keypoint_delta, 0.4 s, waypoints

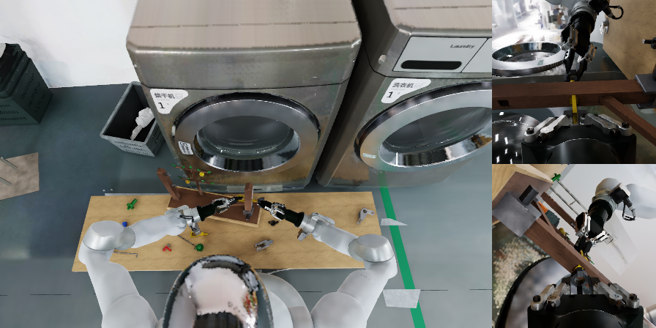R 38 1180 440, -91 -20 36, -13 -70 -70, 25. L -48 1176 461, 92 1 39, -1 100 0, 6. Camera 1491, -2 88 47, 100 2 0

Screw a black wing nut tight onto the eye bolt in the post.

R494499501496483483502517517 L505500497501494497500506497
